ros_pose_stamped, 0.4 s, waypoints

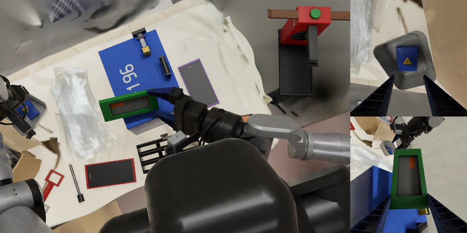R 323 10 208, 58 76 -29, 53 -8 84, 70. L 469 399 46, 9 4 -100, -39 92 0, 58. Camera 125 9 1110, 16 -5 -99, -30 -95 0
right_pose: {position: {x: 0.3227, y: 0.0102, z: 0.2082}, orientation: {x: 0.434, y: 0.676, z: 0.594, w: 0.044}}
right_gripper: {position: 0.0699}
left_pose: {position: {x: 0.4692, y: 0.3994, z: 0.0463}, orientation: {x: -0.200, y: 0.979, z: 0.012, w: 0.047}}
left_gripper: {position: 0.0581}

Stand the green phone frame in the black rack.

right_pose: {position: {x: 0.2764, y: 0.0060, z: 0.2014}, orientation: {x: 0.362, y: 0.714, z: 0.598, w: 0.040}}
right_gripper: {position: 0.0290}
left_pose: {position: {x: 0.4598, y: 0.3863, z: 0.0840}, orientation: {x: -0.169, y: 0.984, z: -0.011, w: 0.051}}
left_gripper: {position: 0.0576}
